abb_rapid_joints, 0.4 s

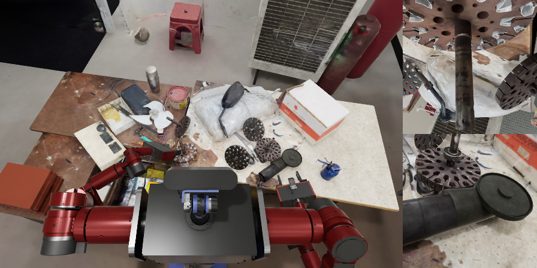R joints 51 -93 78 115 -51 -14 -154, 286 -432 159, 92 0 -38, 12 -95 29, 78. L joints -103 -76 149 -110 -12 58 145, 450 142 120, 42 -59 -69, 55 77 -32, 78. Camera -141 4 1255, 52 -1 -85, 0 -100 1
T_ROB_R: MoveAbsJ [51.5,-92.7,78.0,115.1,-51.3,-14.2,-153.8], vmax, fine, tool0;
T_ROB_R: g_MoveTo 77.8;
T_ROB_L: MoveAbsJ [-103.1,-75.9,148.6,-109.5,-12.4,57.8,145.1], vmax, fine, tool0;
T_ROB_L: g_MoveTo 77.5;

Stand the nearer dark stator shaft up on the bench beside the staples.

T_ROB_L: MoveAbsJ [-111.3,-66.0,148.6,-112.6,-33.7,59.0,151.8], vmax, fine, tool0;
T_ROB_L: g_MoveTo 78.0;
